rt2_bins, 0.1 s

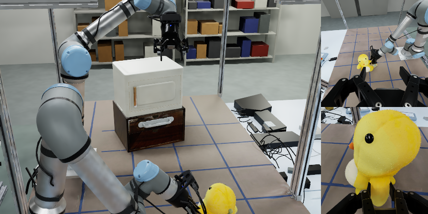R 533 -200 114, 66 6 -75, 10 -100 0, 42. L 477 148 608, -8 -81 -58, -99 10 -1, 80. Camera 256 -1149 988, 12 90 -41, 99 -13 0

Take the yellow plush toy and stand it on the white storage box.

0 128 128 132 128 128 128 246 128 128 128 128 128 128 22
